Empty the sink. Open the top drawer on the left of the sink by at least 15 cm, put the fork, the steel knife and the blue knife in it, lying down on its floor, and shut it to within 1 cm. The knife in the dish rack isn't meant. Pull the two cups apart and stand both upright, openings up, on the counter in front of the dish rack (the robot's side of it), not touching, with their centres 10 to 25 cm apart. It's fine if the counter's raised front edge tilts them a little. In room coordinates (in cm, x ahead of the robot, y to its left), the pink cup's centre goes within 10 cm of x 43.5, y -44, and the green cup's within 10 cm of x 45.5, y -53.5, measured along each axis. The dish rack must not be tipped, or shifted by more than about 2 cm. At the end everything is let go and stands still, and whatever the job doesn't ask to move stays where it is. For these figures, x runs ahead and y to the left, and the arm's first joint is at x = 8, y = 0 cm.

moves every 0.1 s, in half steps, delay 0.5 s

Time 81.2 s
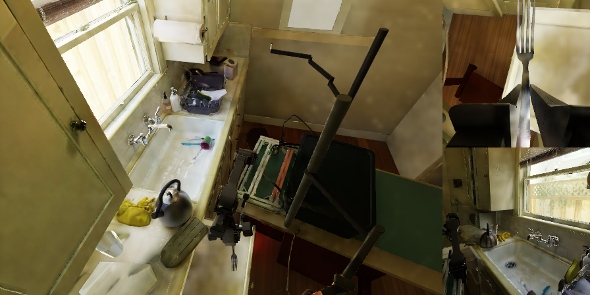C547 R516757324520591464403522503009

R504626498503512497492
R504594501503508497492
R501554501
R501520501
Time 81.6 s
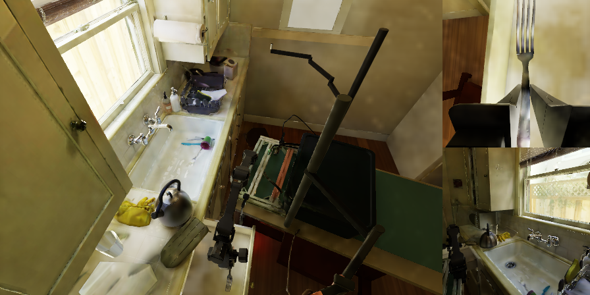C547 R515796316519592465405525516009

hold
hold
hold
hold
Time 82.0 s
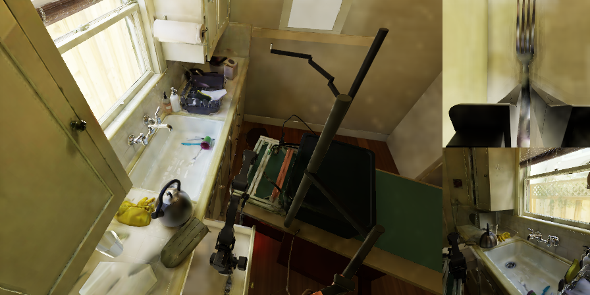C547 R516816317518592466406527522009

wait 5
R500504500500502500492
R497506500
R499506501500502500514
R500504500500502500513
R501504501500500500512
hold
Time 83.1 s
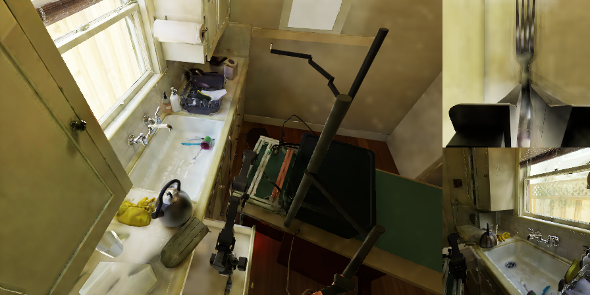C547 R516816317518592466406527522009

hold
hold
hold
R500474506
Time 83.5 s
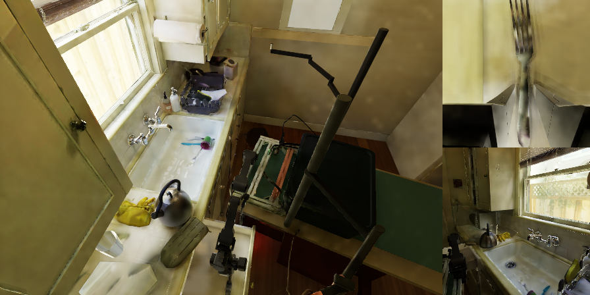C547 R516817317518592465406527523021

R499444510
R518416525497496503500
R536404538494490503500
R546402550496488504500
R545404552496488504500
R542406557494490503500
